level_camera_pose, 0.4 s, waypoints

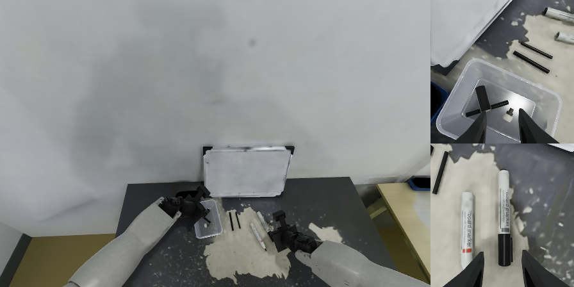R 267 915 298, -21 83 53, 93 -1 38, 35. L -36 870 374, 55 78 31, 60 -11 -80, 30. Base. Camera 1001, 1 76 65, 100 -2 0
R567729325479583553593499538035 L491718344555578531560489420030 B500500500

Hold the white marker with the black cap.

R566729325479583552593499538036 L491716343559575529555489417031
